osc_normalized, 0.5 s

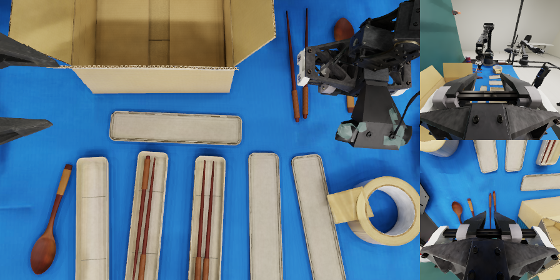R 78 -186 105, 3 10 -99, 5 99 10, 15. L -3 180 298, -1 -100 -1, -100 1 3, 61. Camera -135 12 681, 21 -2 -98, 1 -100 2

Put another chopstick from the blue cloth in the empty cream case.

[0.293, 0.004, -0.055, -0.016, -0.022, -0.010, 0.48, 0.000, 0.000, 0.000, 0.000, 0.000, 0.000, -1.00]
